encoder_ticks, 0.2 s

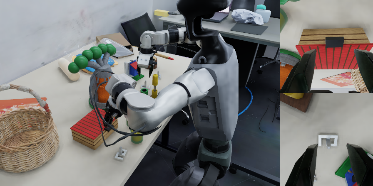R joints -74 -63 58 6 2 17 82, 303 -167 82, -1 13 -99, 95 30 3, 39. L joints -61 91 -47 -24 35 -47 -59, 246 191 89, 34 -2 -94, 5 100 0, 51. Camera -125 688 609, 39 -74 -55, -88 -47 1
1204,1334,2712,2119,2070,2242,2983,39,1358,3079,1513,1779,2442,1513,1374,51

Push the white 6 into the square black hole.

1168,1346,2756,2150,2006,2238,3010,38,1358,3079,1513,1779,2442,1513,1374,52
